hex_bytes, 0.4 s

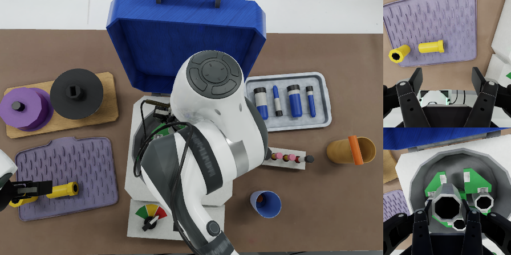R -18 625 104, -15 99 -1, 97 14 -21, 49. L -349 578 -49, 0 100 -1, 100 0 7, 71. Camera 851, 2 99 16, 100 -2 0

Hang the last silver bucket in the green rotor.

8247F48BB74C81E754E7A800805804800800800308
